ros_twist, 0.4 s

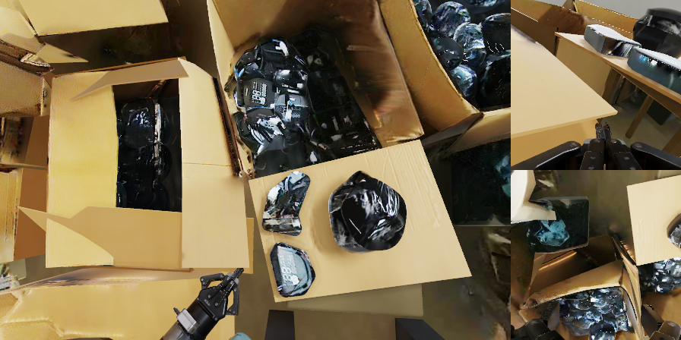R 378 -285 610, 48 1 -88, 2 100 2, 87. L 267 319 187, 69 -60 -41, -54 -80 26, 1. Camera 454 196 847, 12 12 -99, 1 -99 -12

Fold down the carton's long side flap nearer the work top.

right_twist: {linear: {x: 0.000, y: 0.000, z: 0.000}, angular: {x: 0.00, y: 0.00, z: 0.00}}
right_gripper: {position: 0.087}
left_twist: {linear: {x: 0.008, y: 0.001, z: 0.000}, angular: {x: 0.00, y: 0.00, z: 0.00}}
left_gripper: {position: 0.000}
